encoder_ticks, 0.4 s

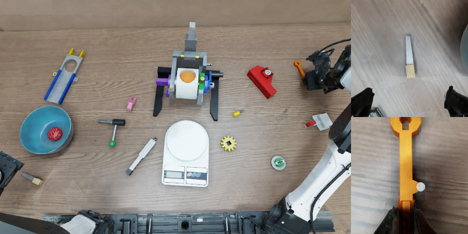R joints -28 136 100 -30 -16 -35, 492 -476 17, 47 6 -88, 15 -99 1, 13. L joints 60 82 59 -52 0 0, 146 505 133, 13 22 -97, 87 -50 0, 63. Camera 65 26 792, 35 0 -94, -3 -100 -1
1730,3601,3187,1710,1867,1653,13,2732,2986,2714,1460,2047,2047,63

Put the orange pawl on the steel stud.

1731,3579,3204,1678,1870,1654,0,2732,2986,2714,1460,2047,2047,64
